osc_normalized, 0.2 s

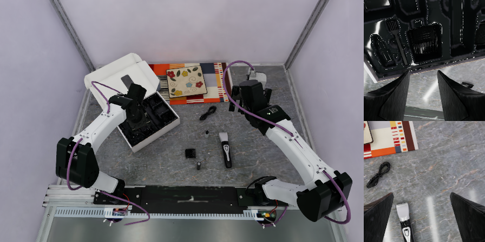R 323 -232 230, 81 -14 -57, -15 -99 3, 86. L 278 204 107, 30 2 -95, 45 -88 12, 41. Camera -165 -4 944, 49 4 -87, 1 -100 -3

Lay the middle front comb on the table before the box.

[0.000, 0.000, 0.000, 0.000, 0.000, 0.000, -1.00, 0.008, 0.009, -0.055, -0.008, 0.084, 0.079, 0.06]
